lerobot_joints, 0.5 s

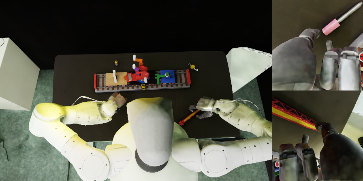R joints 114 -84 -65 104 -118 -20 24, 255 -308 50, -19 28 -94, -84 -55 1, 31, tips -32 -76 200, -28 -112 199, -15 -76 99, 4 -80 92, 22 -87 79. L joints 100 -50 -52 116 -114 0 -30, 341 147 36, 5 8 -100, 86 -51 0, 28, tips -34 86 194, -32 121 194, -12 79 97, 5 80 91, 24 86 80. Camera 3 52 1301, 32 -1 -95, -7 -100 -1
{"right_j1.pos": 113.6, "right_j2.pos": -84.2, "right_j3.pos": -65.4, "right_j4.pos": 104.3, "right_j5.pos": -118.1, "right_j6.pos": -20.3, "right_j7.pos": 24.3, "right_grip.pos": 32, "right_thumb_x.pos": -32.5, "right_thumb_y.pos": -76.4, "right_thumb_z.pos": 199.8, "right_index_x.pos": -28.4, "right_index_y.pos": -111.8, "right_index_z.pos": 198.9, "right_middle_x.pos": -15.5, "right_middle_y.pos": -75.7, "right_middle_z.pos": 99.4, "right_ring_x.pos": 3.7, "right_ring_y.pos": -80.2, "right_ring_z.pos": 92.1, "right_little_x.pos": 22.1, "right_little_y.pos": -87.1, "right_little_z.pos": 79.0, "left_j1.pos": 100.5, "left_j2.pos": -50.4, "left_j3.pos": -51.8, "left_j4.pos": 116.3, "left_j5.pos": -114.4, "left_j6.pos": 0.1, "left_j7.pos": -29.9, "left_grip.pos": 30, "left_thumb_x.pos": -34.4, "left_thumb_y.pos": 85.7, "left_thumb_z.pos": 194.5, "left_index_x.pos": -32.2, "left_index_y.pos": 121.0, "left_index_z.pos": 193.6, "left_middle_x.pos": -12.3, "left_middle_y.pos": 79.2, "left_middle_z.pos": 97.3, "left_ring_x.pos": 5.3, "left_ring_y.pos": 80.3, "left_ring_z.pos": 91.2, "left_little_x.pos": 24.5, "left_little_y.pos": 85.6, "left_little_z.pos": 80.4}

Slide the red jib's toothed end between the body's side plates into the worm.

{"right_j1.pos": 111.5, "right_j2.pos": -81.8, "right_j3.pos": -65.9, "right_j4.pos": 103.1, "right_j5.pos": -116.6, "right_j6.pos": -23.2, "right_j7.pos": 22.8, "right_grip.pos": 35, "right_thumb_x.pos": -32.4, "right_thumb_y.pos": -76.5, "right_thumb_z.pos": 199.8, "right_index_x.pos": -28.3, "right_index_y.pos": -111.6, "right_index_z.pos": 198.8, "right_middle_x.pos": -15.4, "right_middle_y.pos": -75.6, "right_middle_z.pos": 99.5, "right_ring_x.pos": 3.8, "right_ring_y.pos": -80.2, "right_ring_z.pos": 92.2, "right_little_x.pos": 22.1, "right_little_y.pos": -87.1, "right_little_z.pos": 79.0, "left_j1.pos": 100.4, "left_j2.pos": -50.4, "left_j3.pos": -51.8, "left_j4.pos": 116.3, "left_j5.pos": -114.5, "left_j6.pos": 0.1, "left_j7.pos": -29.9, "left_grip.pos": 31, "left_thumb_x.pos": -34.2, "left_thumb_y.pos": 86.1, "left_thumb_z.pos": 194.3, "left_index_x.pos": -32.0, "left_index_y.pos": 120.3, "left_index_z.pos": 193.4, "left_middle_x.pos": -12.2, "left_middle_y.pos": 79.1, "left_middle_z.pos": 97.4, "left_ring_x.pos": 5.3, "left_ring_y.pos": 80.3, "left_ring_z.pos": 91.2, "left_little_x.pos": 24.5, "left_little_y.pos": 85.6, "left_little_z.pos": 80.4}
